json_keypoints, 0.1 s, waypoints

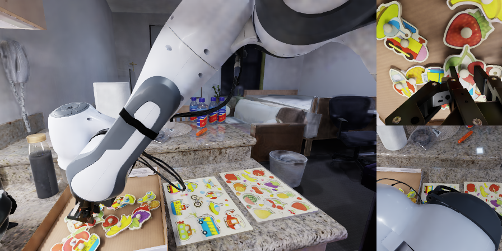R 540 470 31, 30 1 -95, -80 55 -25, 27. Camera 10 421 413, 87 -43 -25, -44 -90 0
{"arm": {"points": [504.3, 468.9, 145.6, 559.1, 457.5, 36.9, 521.5, 483.2, 25.4]}}

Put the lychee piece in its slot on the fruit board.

{"arm": {"points": [504.2, 469.6, 145.6, 548.3, 464.9, 33.6, 532.3, 475.8, 28.6]}}
